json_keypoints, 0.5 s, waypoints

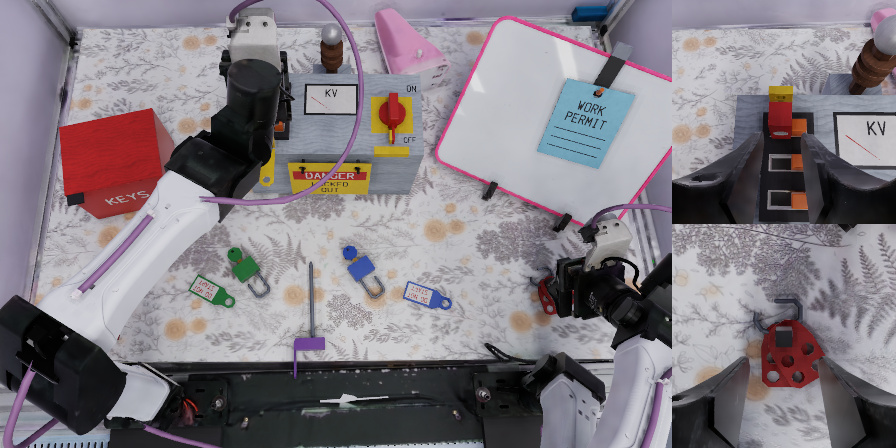R 175 -368 70, 63 13 -76, 21 -98 0, 51. L 455 117 261, 93 -3 -36, -4 -100 0, 25. Camera 22 27 893, 31 -1 -95, -3 -100 0
{"right": {"points": [98.7, -384.2, 161.7, 167.2, -333.5, 70.1, 181.8, -403.0, 70.0]}, "left": {"points": [343.0, 121.2, 304.1, 454.0, 94.5, 260.7, 455.7, 140.0, 260.7]}}

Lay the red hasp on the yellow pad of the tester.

{"right": {"points": [113.3, -380.4, 118.3, 181.5, -330.2, 26.1, 195.8, -400.0, 26.2]}, "left": {"points": [342.9, 121.3, 303.9, 454.0, 94.6, 260.7, 455.6, 139.9, 260.7]}}
